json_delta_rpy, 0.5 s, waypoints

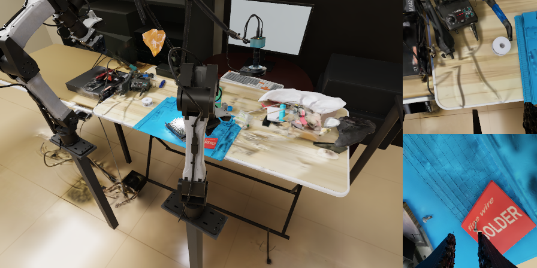R 327 -169 48, 7 3 -100, -52 -85 -6, 21. L 276 349 317, 49 0 -87, -2 -100 -1, 94. Camera -328 -538 702, 64 39 -66, 52 -85 0

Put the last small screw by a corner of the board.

{"right": {"position": {"x": -8.5, "y": -2.9, "z": -30.9}, "rotation": {"roll": -2.1, "pitch": 4.8, "yaw": -0.6}, "grip": 0.22}, "left": {"position": {"x": -0.1, "y": -0.3, "z": -0.3}, "rotation": {"roll": -0.2, "pitch": 0.2, "yaw": -0.4}}}
